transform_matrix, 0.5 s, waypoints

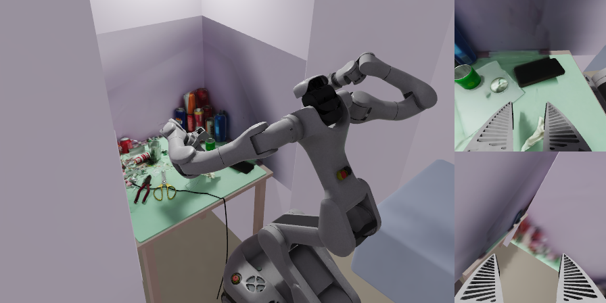R 330 -323 369, 78 1 -62, 34 -84 42, 119. L 511 87 67, -5 -63 -78, -99 11 -2, 63. Camera -798 1073 1244, 64 -53 -56, -64 -77 0
right matrix: 0.520 0.344 0.782 0.330 0.541 -0.841 0.010 -0.323 0.660 0.418 -0.624 0.369; gripper: 0.119
left matrix: -0.100 -0.994 -0.050 0.511 -0.769 0.109 -0.629 0.087 0.631 -0.024 -0.775 0.067; gripper: 0.063

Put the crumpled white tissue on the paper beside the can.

left matrix: -0.337 -0.912 -0.235 0.489 -0.727 0.411 -0.550 0.111 0.598 -0.014 -0.801 0.064; gripper: 0.064
